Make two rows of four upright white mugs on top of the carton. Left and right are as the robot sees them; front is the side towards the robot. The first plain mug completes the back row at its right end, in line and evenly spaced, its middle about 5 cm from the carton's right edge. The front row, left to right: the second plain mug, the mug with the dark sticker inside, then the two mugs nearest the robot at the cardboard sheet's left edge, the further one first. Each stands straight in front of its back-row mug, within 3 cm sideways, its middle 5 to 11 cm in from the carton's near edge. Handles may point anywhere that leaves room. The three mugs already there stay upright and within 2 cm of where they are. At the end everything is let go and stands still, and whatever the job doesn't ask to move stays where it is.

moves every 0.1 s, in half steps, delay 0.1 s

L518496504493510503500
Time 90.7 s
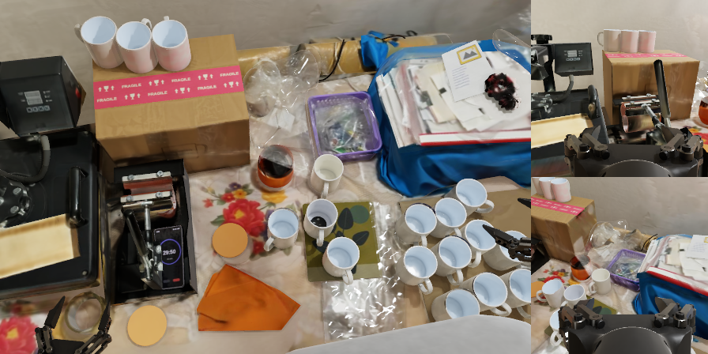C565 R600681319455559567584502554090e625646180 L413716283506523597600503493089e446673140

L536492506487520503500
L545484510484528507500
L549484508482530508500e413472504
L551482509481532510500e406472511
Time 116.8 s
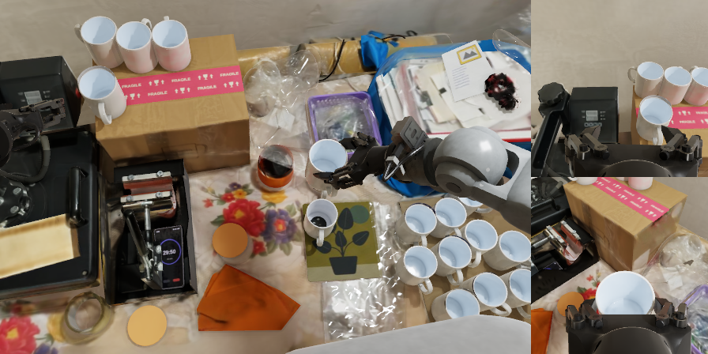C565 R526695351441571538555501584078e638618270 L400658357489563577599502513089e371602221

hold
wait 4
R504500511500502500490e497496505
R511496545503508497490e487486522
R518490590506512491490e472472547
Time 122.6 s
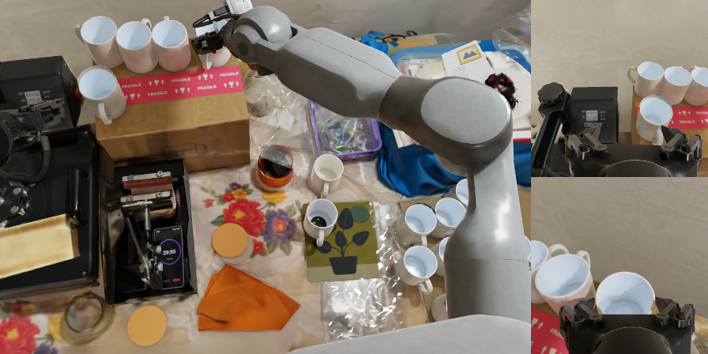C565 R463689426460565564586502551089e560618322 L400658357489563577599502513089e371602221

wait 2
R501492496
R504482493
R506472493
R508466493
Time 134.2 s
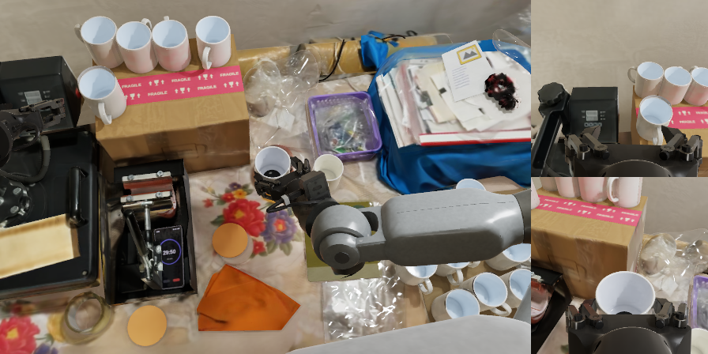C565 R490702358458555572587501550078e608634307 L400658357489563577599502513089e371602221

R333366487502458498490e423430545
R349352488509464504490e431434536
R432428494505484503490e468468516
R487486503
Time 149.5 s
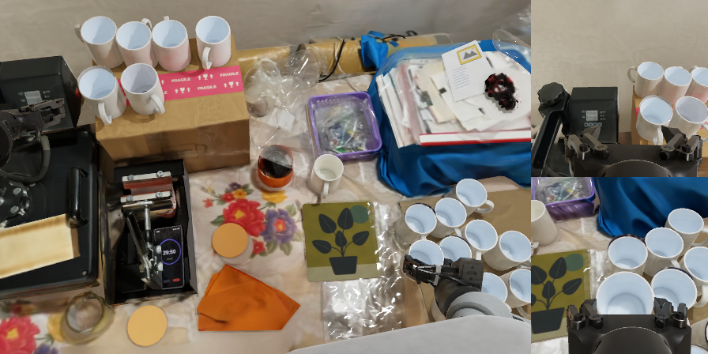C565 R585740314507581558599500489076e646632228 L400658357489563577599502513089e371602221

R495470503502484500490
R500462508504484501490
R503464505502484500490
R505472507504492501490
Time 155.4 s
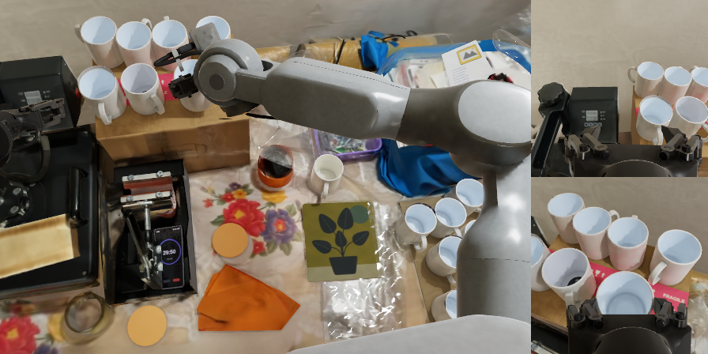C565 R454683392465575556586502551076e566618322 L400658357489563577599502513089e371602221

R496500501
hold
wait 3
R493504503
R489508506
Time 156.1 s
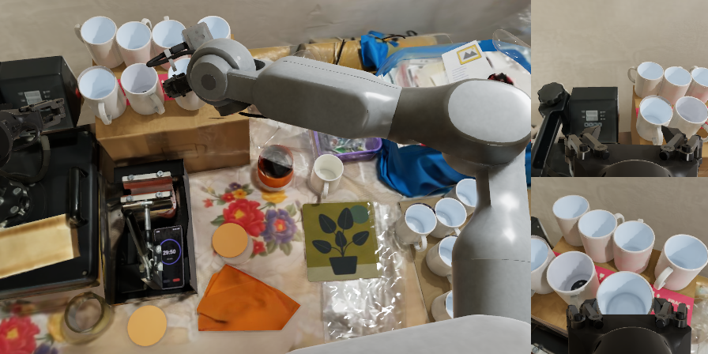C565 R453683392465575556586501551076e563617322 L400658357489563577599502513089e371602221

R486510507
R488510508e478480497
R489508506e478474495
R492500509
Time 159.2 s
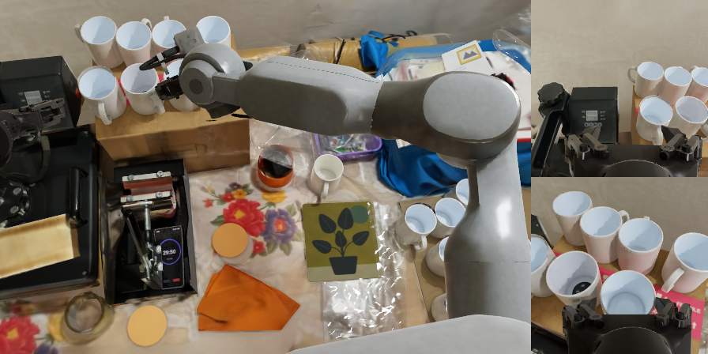C565 R450686393465575556586501551084e558610321 L400658357489563577599502513089e371602221

R506474493
R506476493e504474493
R506474491e504470493
R506466493
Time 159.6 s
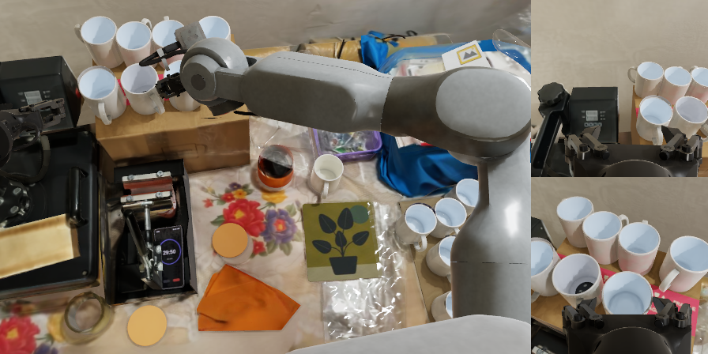C565 R451682391465575556586502551084e560607320 L400658357489563577599502513089e371602221

R506470493
R508472491500500500506
R508470490500500500506
R505478495500500500505
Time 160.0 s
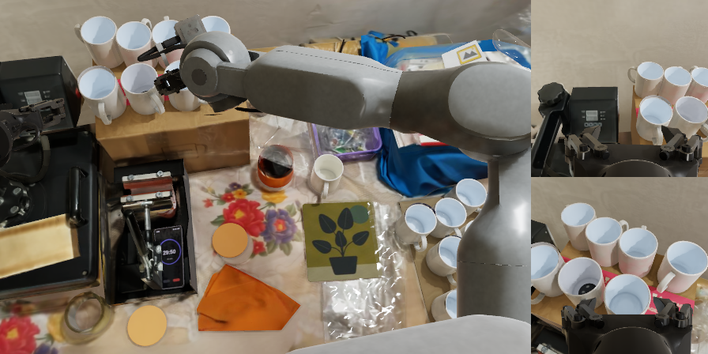C565 R452677389465575556586502551088e561604319 L400658357489563577599502513089e371602221

R500490498
hold
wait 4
R511498498e510500500
R539504490498506500500e537506500
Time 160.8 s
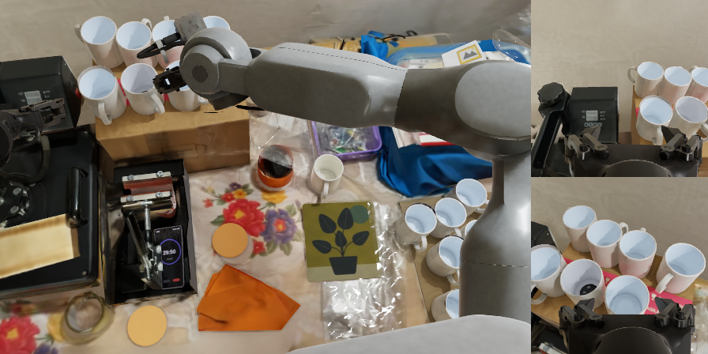C565 R452675389465575556586502551089e565603318 L400658357489563577599502513089e371602221

R579508476494510501500e572516497
R611510460489512502500e608526490
R640508450491516504500e635534480
R655502435493516505500e651540465
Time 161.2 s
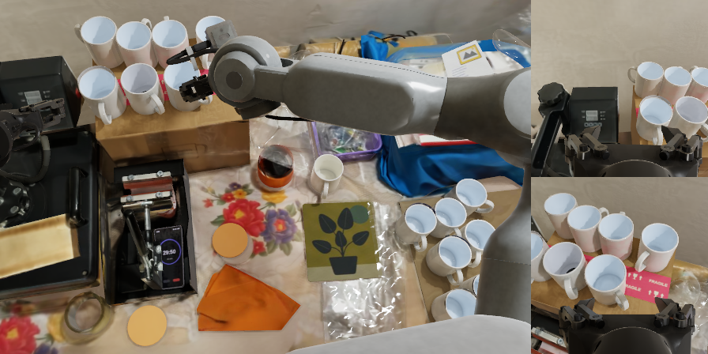C565 R472676382470578556590504543089e582607316 L400658357489563577599502513089e371602221

R666498421493516503500e654544447
R667492415496518501500e650546432
R660490413500518500500e638546421
R643490414502516498500e618544417
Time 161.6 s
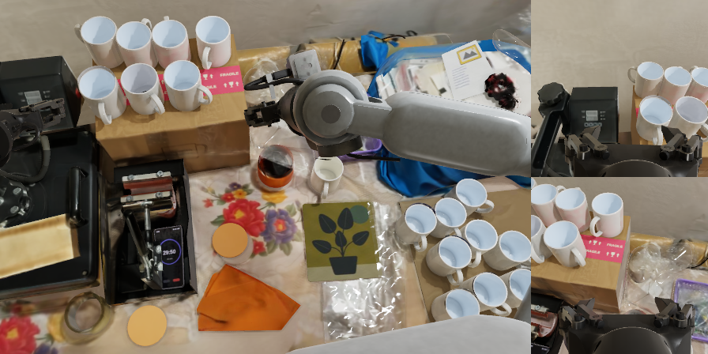C565 R505675365477579557594504533089e609615305 L400658357489563577599502513089e371602221

R623494422502514498500e597538420
R593496438502512498500e571530433
R557498461502508498500e542518458
R522500484e518508481
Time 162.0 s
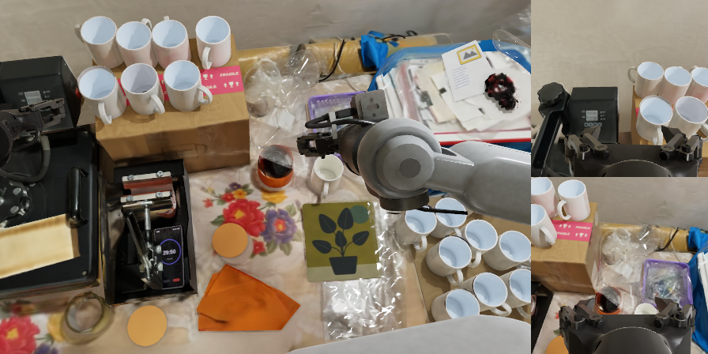C565 R524674353483578560597501525089e624621293 L400658357489563577599502513089e371602221

R505502495
hold
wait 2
R506506501e505504495
R523520509500506502500e514510484
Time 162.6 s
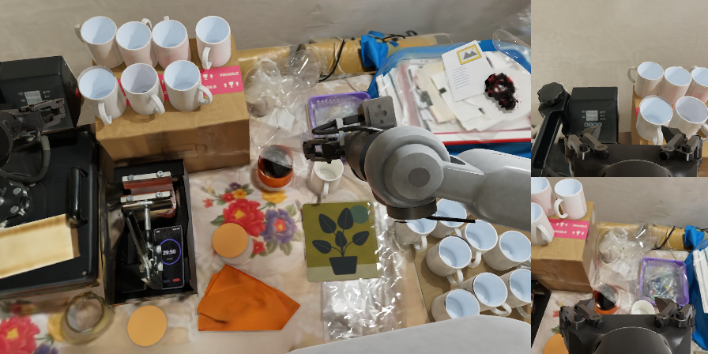C565 R525674352483578560597501525089e626622290 L400658357489563577599502513089e371602221

R544542514499512504500e527518467
R570566517499516506500e540526449
R593586514497520505500e550532429
R617604507497524505500e556534412
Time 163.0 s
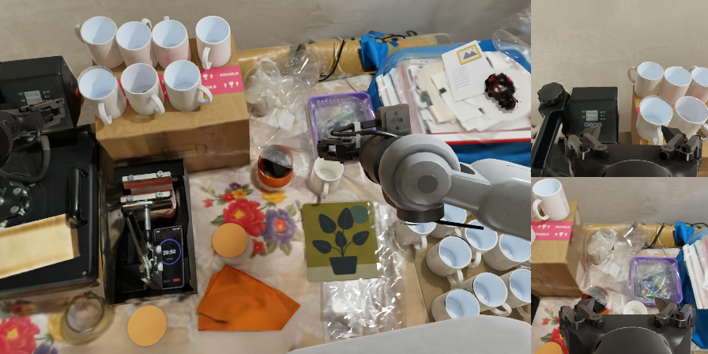C565 R536685357487577563599505515089e632626281 L400658357489563577599502513089e371602221

R632616493497524503500e556532393
R649626473496524501500e555526377
R658630450496524501500e548518361
R661630424496522499500e538506349
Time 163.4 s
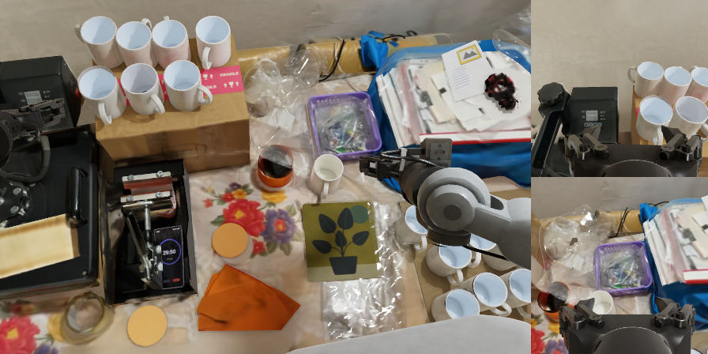C565 R562706355494575565600508500089e642631259 L400658357489563577599502513089e371602221

R659628395495518495500e526490342
R644614373495514495500e512480339
R629600356493510494500e497468340
R612588340491508494500e484456347
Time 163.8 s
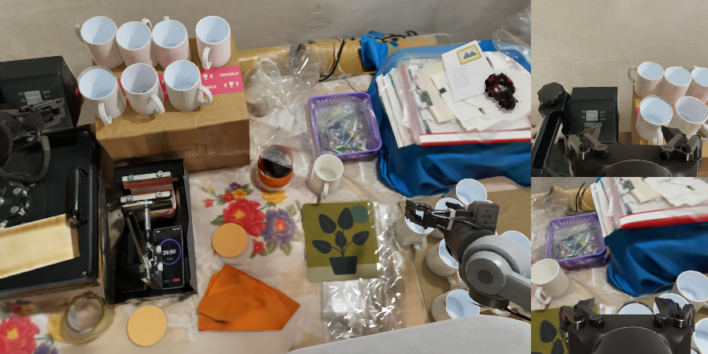C565 R589728334501576566600504493089e645627230 L400658357489563577599502513089e371602221

R590570335491506496500e471446357
R568554335490502498500e460440371
R552540341491502496500e453436386
R535528354490500498500e451440406
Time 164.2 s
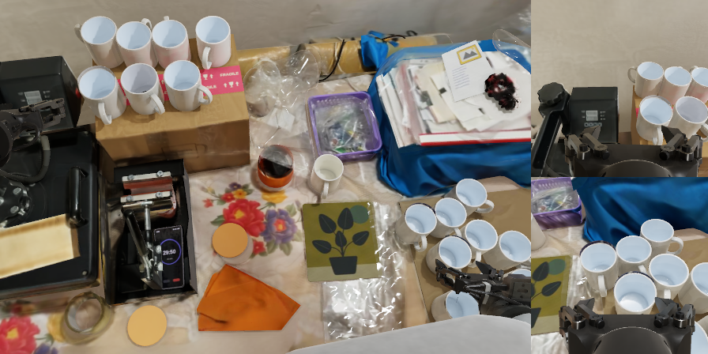C565 R603738304503578563600500494089e639617205 L400658357489563577599502513089e371602221

R517518375492498500500e451444422
R512510396492500498500e456454439
R504506423494500501500e466466458
R499502455e479478475
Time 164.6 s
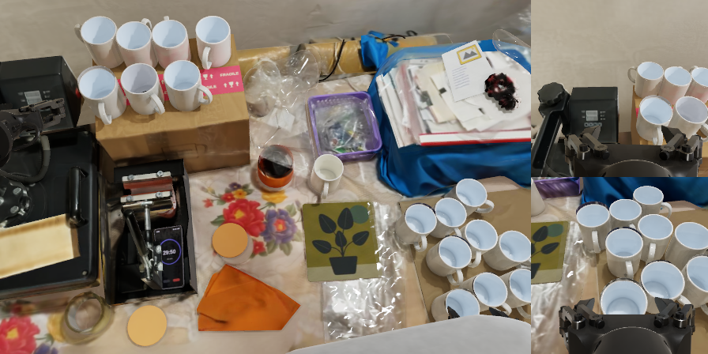C565 R604741284502581559600501496089e632609192 L400658357489563577599502513089e371602221

R502502480e490492490
R499500494
hold
hold
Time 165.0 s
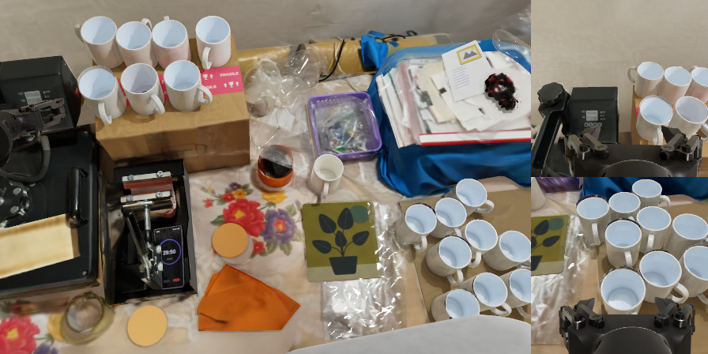C565 R605741281502581559600501496089e630609190 L400658357489563577599502513089e371602221

hold
R496508501500512500500
R493518503500524500500
R482520506500526502500
R482520508502526502500
R485522513502514502500
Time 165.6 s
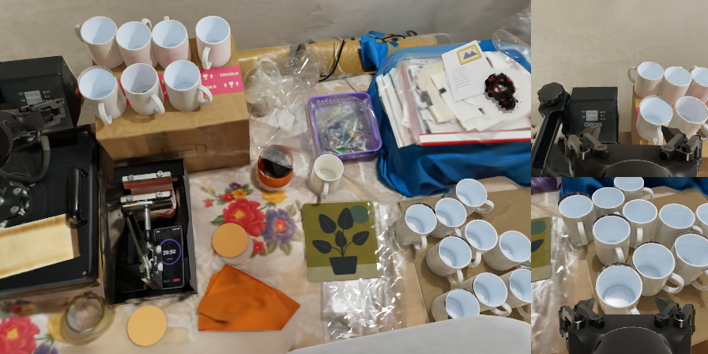C565 R605744281515581557597499477089e632616190 L400658357489563577599502513089e371602221

R489526514
R500518510
R504518511
R504520517
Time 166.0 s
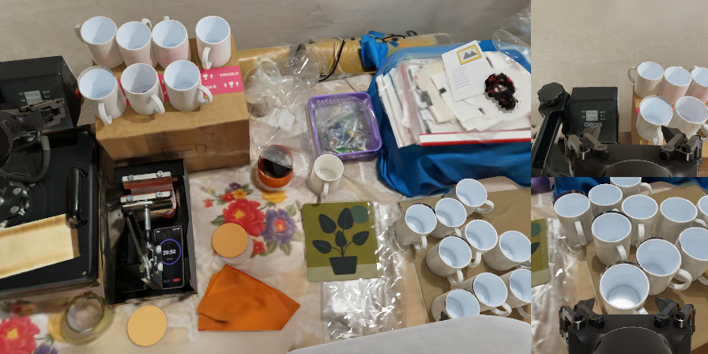C565 R603748283514581557597500475089e634623192 L400658357489563577599502513089e371602221

R506520520
R504520521
R506520522
R506518522
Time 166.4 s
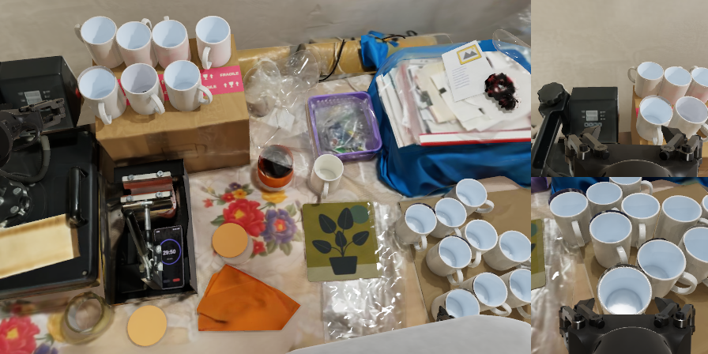C565 R604752287514581557597500475089e636627195 L400658357489563577599502513089e371602221

R506514518
R505512513
R503508507500500500471
R502504500500500500471
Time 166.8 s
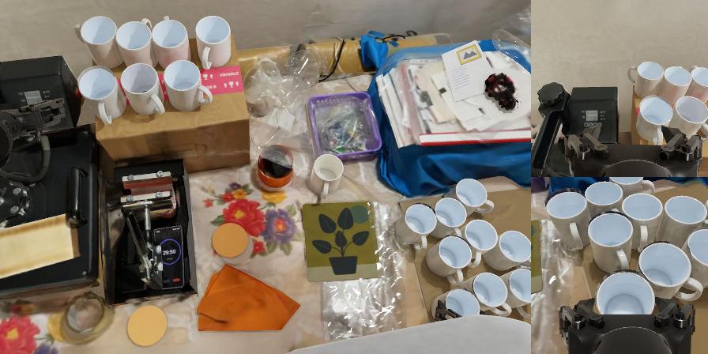C565 R604754290514581557597501475081e637630197 L400658357489563577599502513089e371602221

R502502498500500500480
R502502498500500500485
R502502498500500500485
R502502498498500500485
R502490500
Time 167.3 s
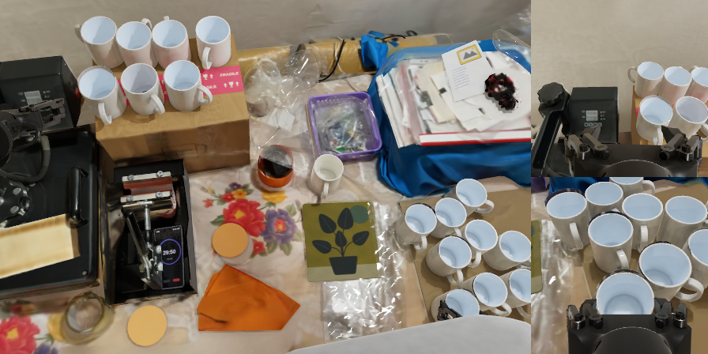C565 R605754290514581557597501475076e637629197 L400658357489563577599502513089e371602221

R502478498
R500468502
R497466503
R497466503
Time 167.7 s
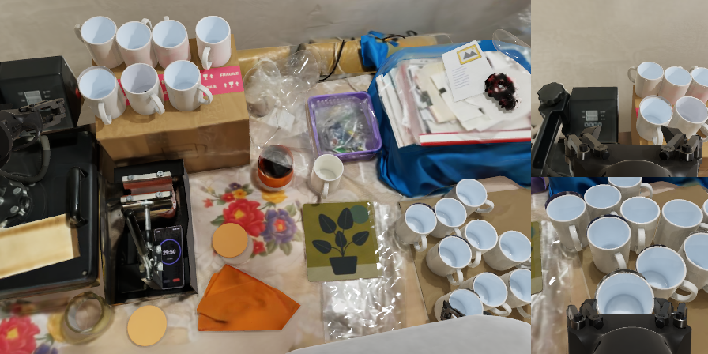C565 R605749290514582556597500475076e636627195 L400658357489563577599502513089e371602221

R497466503
R497476503
R497476503502492500490
R495472503502484500490
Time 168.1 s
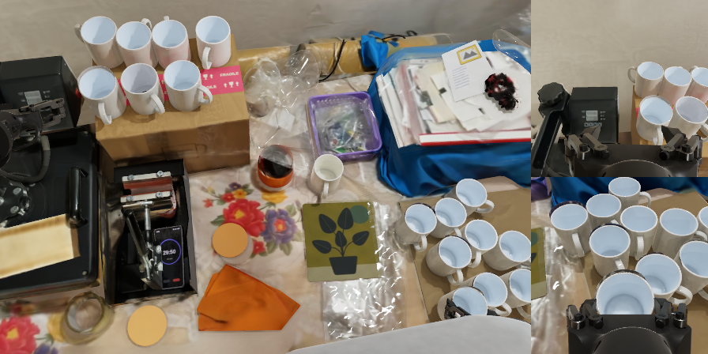C565 R605745290512582557598501478076e634622192 L400658357489563577599502513089e371602221

R500466502502482498490
R502466500500482498490
R502478500500490498490
R503478503500490498490
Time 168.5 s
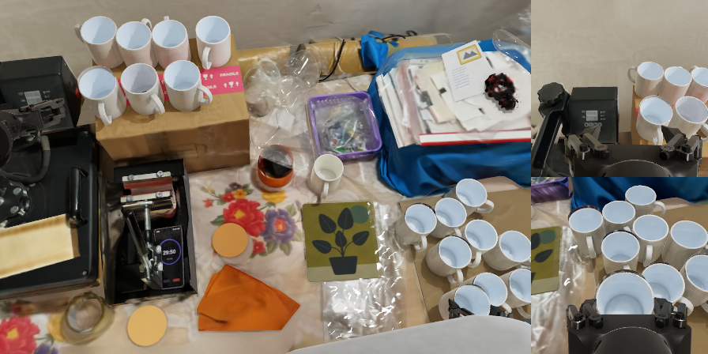C565 R605740289506581558599500489076e632614190 L400658357489563577599502513089e371602221

R497472503500484500490
R502464502502482500490
R502466500502482498490
R506480499500490498490
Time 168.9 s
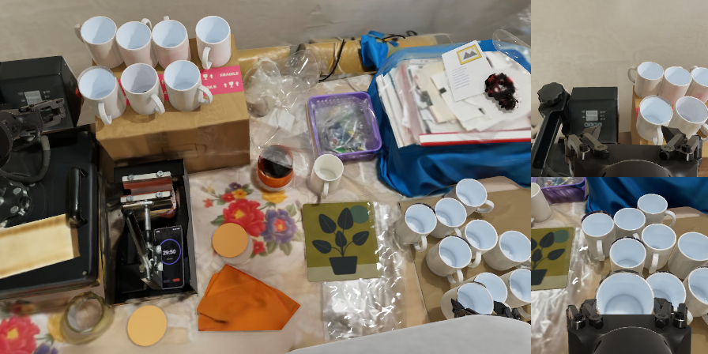C565 R604734290498581559600501502076e629608188 L400658357489563577599502513089e371602221

R504480501500490498490
R502472502500484498490
R504468501500482498490
R508468502500482498490
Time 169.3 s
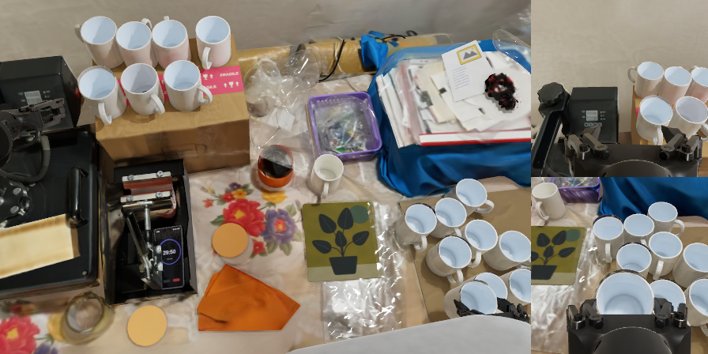C565 R603729290492581558599501512076e626602187 L400658357489563577599502513089e371602221

R508480502500490498490
R510492502
hold
hold
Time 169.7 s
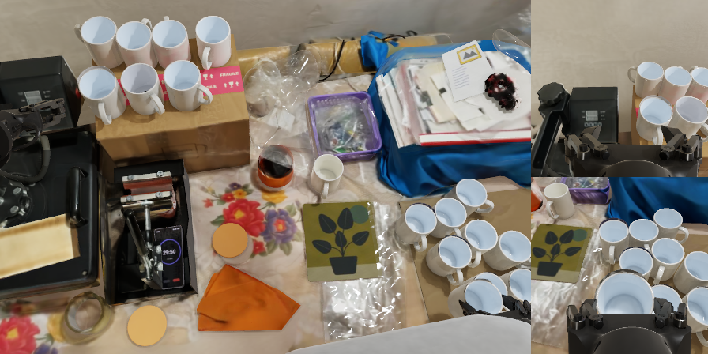C565 R605727290490581558599500517076e625600187 L400658357489563577599502513089e371602221

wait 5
R493502505e505506503
R480510516501496506490e518522510
R454520533501492513490e536546524
R435528554501488516490e551568540
R413530571502482521490e561584560
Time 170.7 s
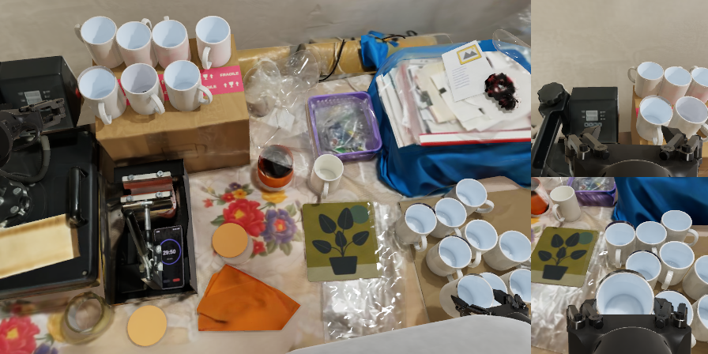C565 R598731295482580557598507521076e630607192 L400658357489563577599502513089e371602221

R393524588505476524490e564594581
R379518597503472523490e562598603
R371508607504468521490e557594627
R362490618506462518490e546584649
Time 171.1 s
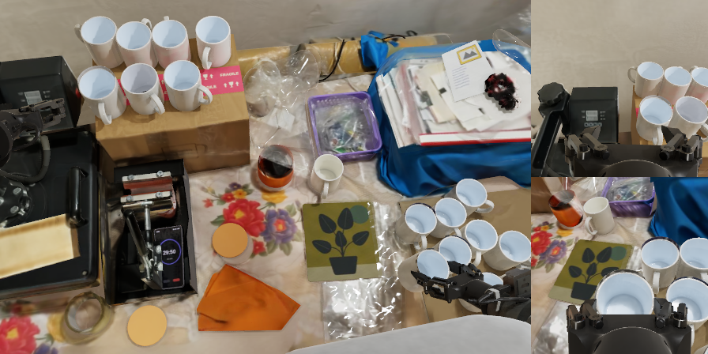C565 R577735312460575553590522537076e641624211 L400658357489563577599502513089e371602221

R364476620506460511490e532564666
R369458623509458506490e515540677
R378444623510458500490e498512680
R391432620512462492490e483486674
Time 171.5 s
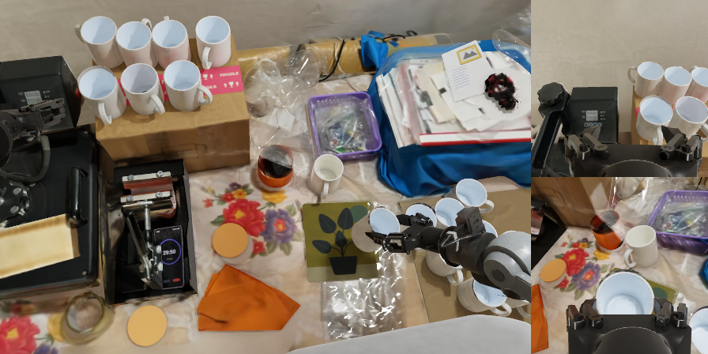C565 R554730335443571542576525560076e645632241 L400658357489563577599502513089e371602221

R406418615513464486490e470458661
R417414603514468484490e459440643
R437404601516474481490e452420619
R451398596516480481490e449414595
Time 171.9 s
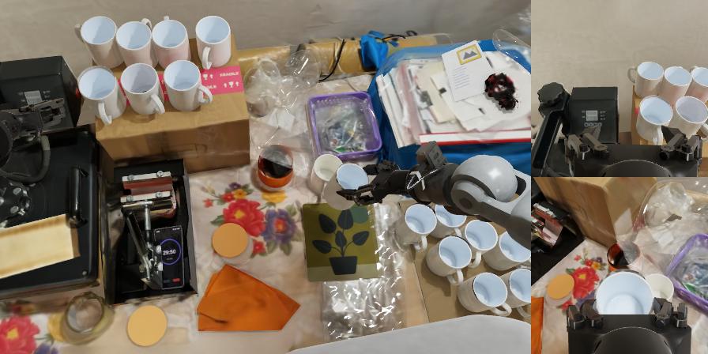C565 R539714356443574536563512577076e639624268 L400658357489563577599502513089e371602221

R461408580514484481490e452418572
R474420564514488483490e456428552
R482436547511492488490e467442532
R490460529506494493490e480464518
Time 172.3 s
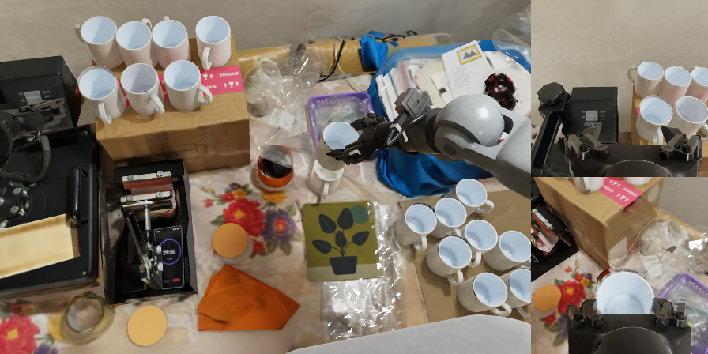C565 R533699368448577537557499582076e632611280 L400658357489563577599502513089e371602221

R497482514e490484508
R501496504
hold
R500498502
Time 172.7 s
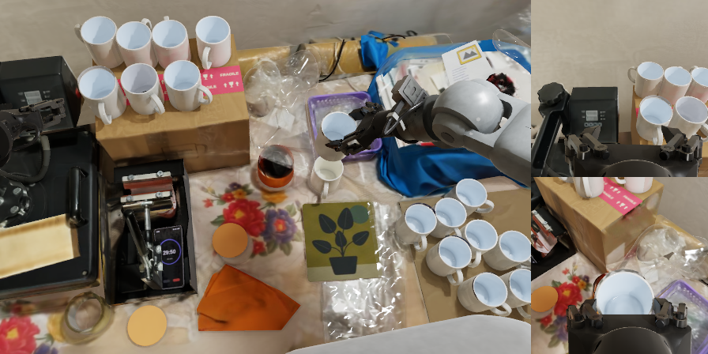C565 R532697370448577537556498583076e630608282 L400658357489563577599502513089e371602221

R500496502
R500496502
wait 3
R498498510502500498490e494496507
R491490535503496495490e478490526
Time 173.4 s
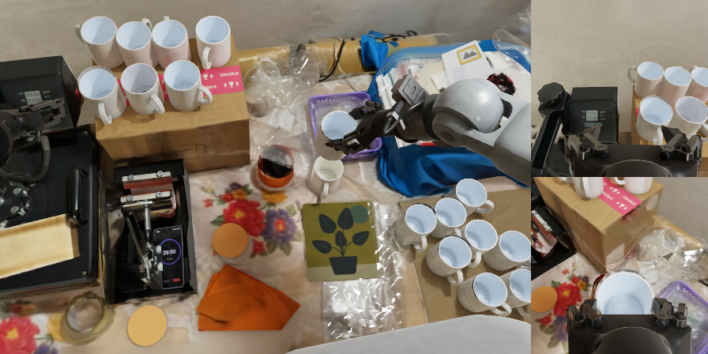C565 R532697370449577537556497583076e628607284 L400658357489563577599502513089e371602221

R476476566506490493490e456482552
R449464593508486491490e433478574
R417460601508480491490e409484591
R382460593508476493490e391494599
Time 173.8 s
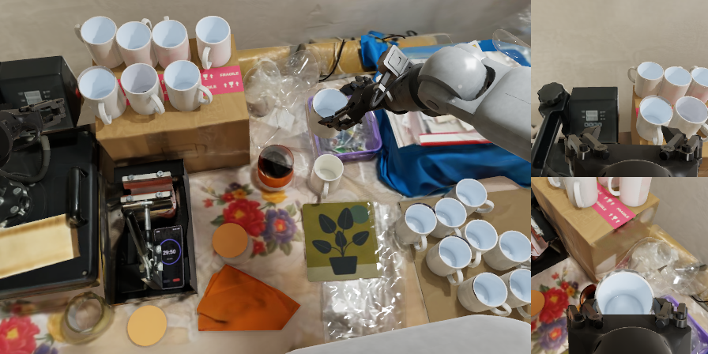C565 R524690386449579536547491588076e616605295 L400658357489563577599502513089e371602221

R352466579504476499490e379508597
R333476556499474504490e372522591
R329486533497476505490e375534578
R346496514494480507490e389538560
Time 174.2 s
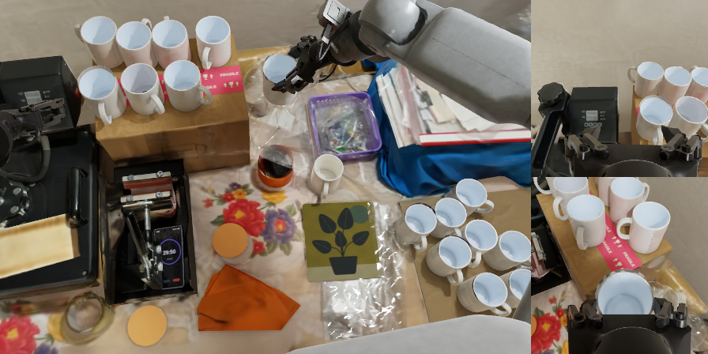C565 R494684399443578527532490594076e595607311 L400658357489563577599502513089e371602221

R375502500494484509490e411536542
R423504498497492505490e446524523
R467502499e476512509
R492500500
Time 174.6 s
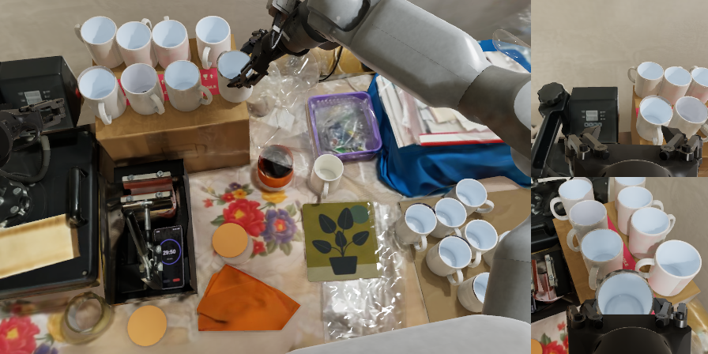C565 R477684399439576521525494597076e582612318 L400658357489563577599502513089e371602221

hold
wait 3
R493502505
R486504507
R481506504
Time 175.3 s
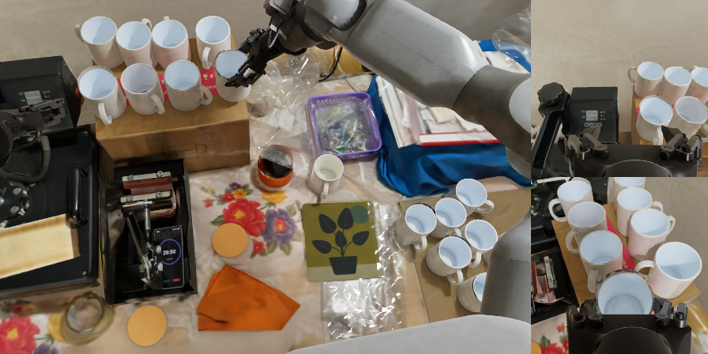C565 R476685400439576521526494596076e580612318 L400658357489563577599502513089e371602221

R479506502e473486502
R483504503e475482503
R491504506
R491502506
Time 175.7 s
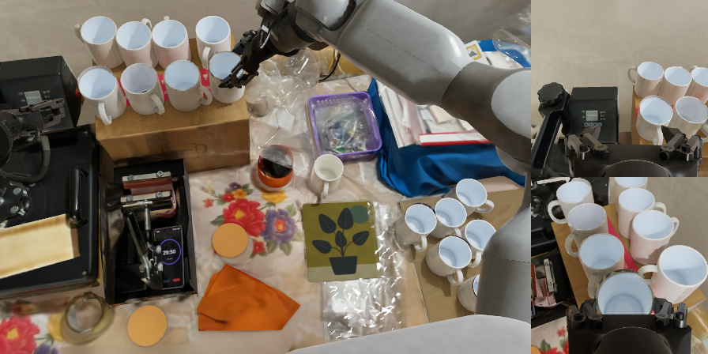C565 R473686400439576521525494597076e577611319 L400658357489563577599502513089e371602221

R489504504
R489506504
R489504504e479486502
R491504502e480484500
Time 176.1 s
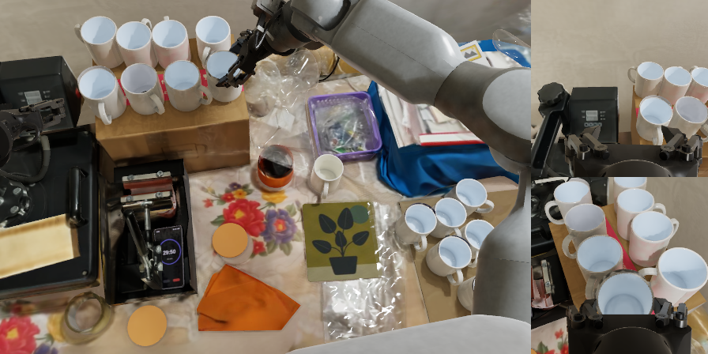C565 R471687400438576520525495597076e574611319 L400658357489563577599502513089e371602221

R495506503
R495506505
R495504503
R498506502
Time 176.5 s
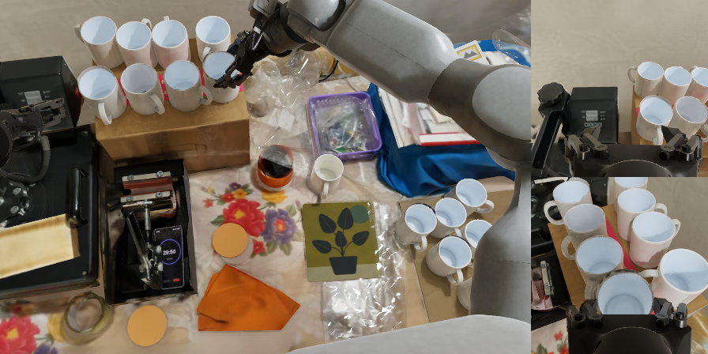C565 R470688401439576521525494597076e572610319 L400658357489563577599502513089e371602221

R500508502
R500510502e488490499
R500512502e488488499
R503508503
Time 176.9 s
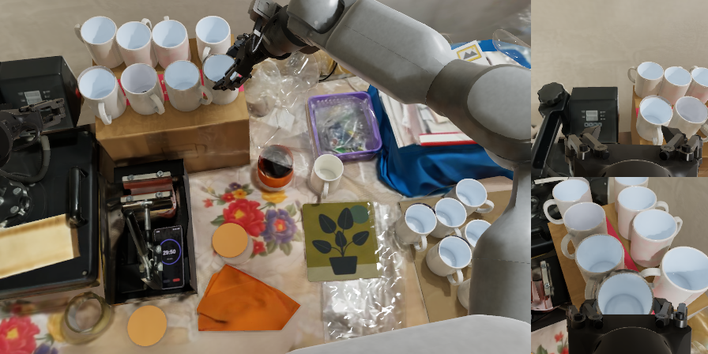C565 R470690401438576520525495597076e571609319 L400658357489563577599502513089e371602221

R502504502500500500514
R502506502500500500514
R503506503500500498512
R502508498
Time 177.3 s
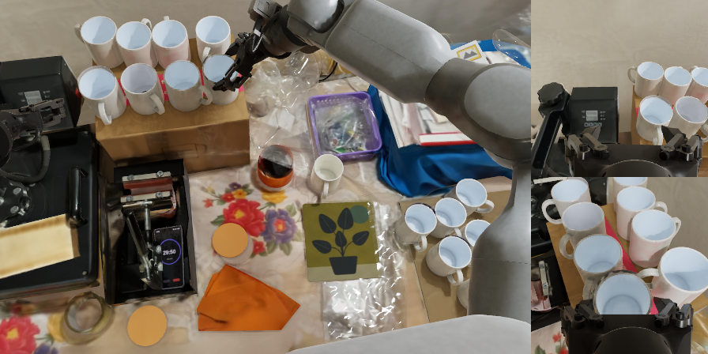C565 R470690401438576521525494597089e571609319 L400658357489563577599502513089e371602221

R503508497
R503508497
R502506498
R500504498
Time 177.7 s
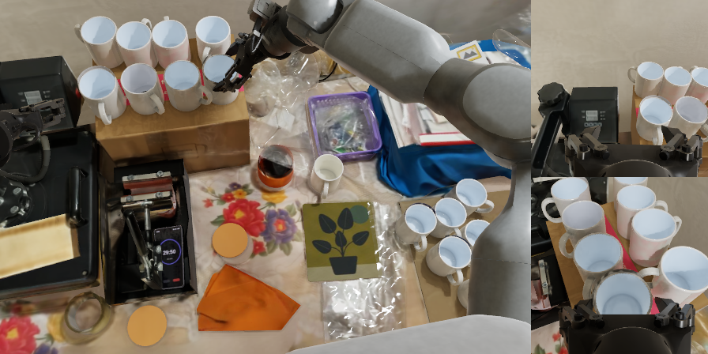C565 R470690401439576521525494597089e571608319 L400658357489563577599502513089e371602221

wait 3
R504492499
R509484498
R513472499
R514468501
